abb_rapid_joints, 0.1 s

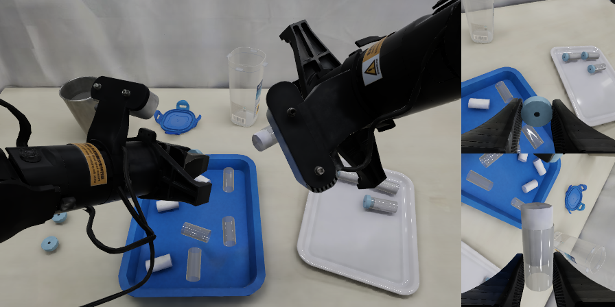R joints 38 75 -64 -5 45 -86, 285 -85 270, 51 36 -79, 63 46 62, 22. L joints -43 78 -38 6 -4 -20, 282 36 212, 62 -56 -54, -57 -80 19, 24. Camera 19 -16 506, 68 0 -73, 1 -100 1
T_ROB_R: MoveAbsJ [37.7,75.2,-63.8,-4.7,44.9,-85.6], vmax, fine, tool0;
T_ROB_R: g_MoveTo 21.8;
T_ROB_L: MoveAbsJ [-42.6,78.0,-37.6,6.0,-4.3,-19.6], vmax, fine, tool0;
T_ROB_L: g_MoveTo 24.0;

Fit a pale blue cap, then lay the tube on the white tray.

T_ROB_R: g_MoveTo 0.0;
T_ROB_L: MoveAbsJ [-47.4,71.0,-32.4,15.5,-14.5,-32.8], vmax, fine, tool0;
T_ROB_L: g_MoveTo 0.0;
